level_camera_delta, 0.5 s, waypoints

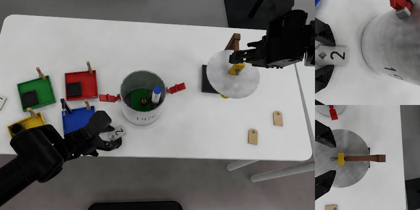R 313 647 393, 3 94 35, 100 0 -9, 47. L -77 951 247, 48 79 38, 62 0 -78, 35. Camera 962, 8 93 36, 100 -8 0

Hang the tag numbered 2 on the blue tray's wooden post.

R535527459494502501501 L495459499501503503465
